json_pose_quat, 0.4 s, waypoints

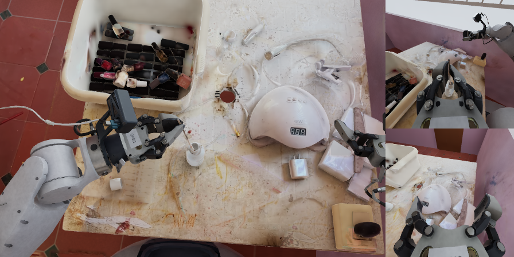R 450 -335 197, 92 27 -29, 28 -96 -1, 126. L 382 35 231, 43 -90 0, -89 -43 13, 2. Camera 169 -5 853, 32 3 -95, 8 -100 0
{"right": {"position": [0.450, -0.335, 0.197], "rotation": [0.089, -0.795, -0.109, -0.590], "gripper": 0.126}, "left": {"position": [0.382, 0.035, 0.231], "rotation": [0.415, 0.622, -0.336, 0.572], "gripper": 0.002}}

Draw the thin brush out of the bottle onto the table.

{"left": {"position": [0.385, 0.048, 0.297], "rotation": [0.410, 0.620, -0.341, 0.575], "gripper": 0.000}}
